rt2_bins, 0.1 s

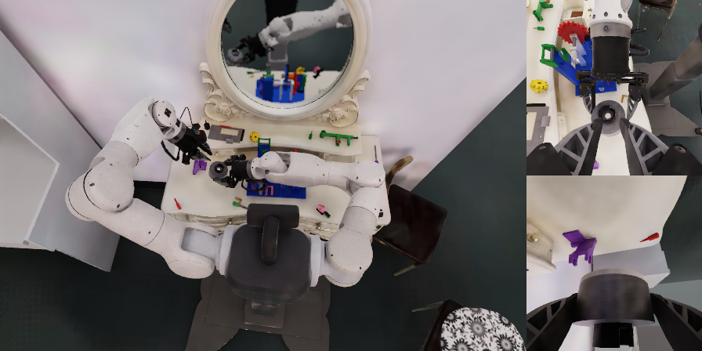R 374 211 176, 15 85 -51, -97 22 8, 72. L 359 234 311, 0 -48 -88, -99 12 -7, 19. Camera -199 12 1242, 47 2 -88, 6 -100 1

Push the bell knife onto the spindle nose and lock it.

0 127 126 131 129 129 129 160 127 126 128 125 131 129 198
